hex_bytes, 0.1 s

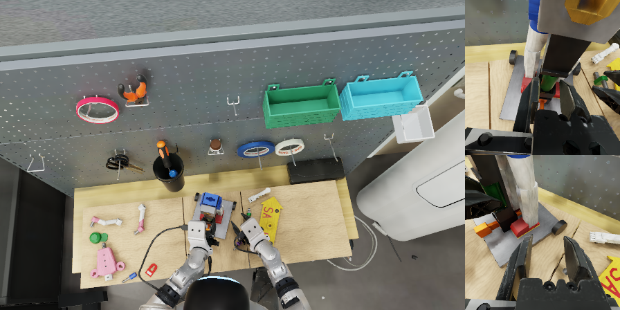R 27 1154 220, -54 42 73, 81 2 59, 37. L -65 1138 216, 18 47 86, 98 0 -21, 26. Camera 1257, 1 93 36, 100 -1 0

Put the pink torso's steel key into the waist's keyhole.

8008008008008008008EC7F87FC7C2800800800AB3
